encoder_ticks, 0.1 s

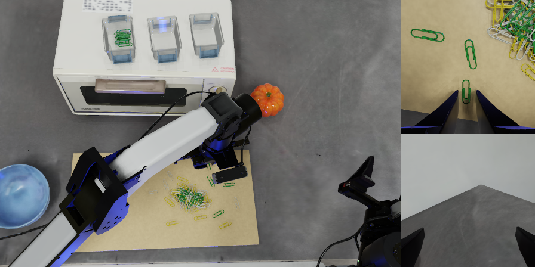R joints -35 2 10 -10 -12 18, 210 -403 197, 91 -40 -7, -41 -86 -30, 88. L joints -53 147 135 -79 0 112, 297 -86 17, -2 2 -100, -24 97 2, 16. Camera -5 2 857, 41 -8 -91, -3 -100 7
1647,2076,2166,1931,1913,2257,88,1442,3716,3580,1148,2043,3328,16

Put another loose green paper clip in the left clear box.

1647,2076,2166,1931,1913,2257,88,1443,3720,3563,1170,2041,3324,15
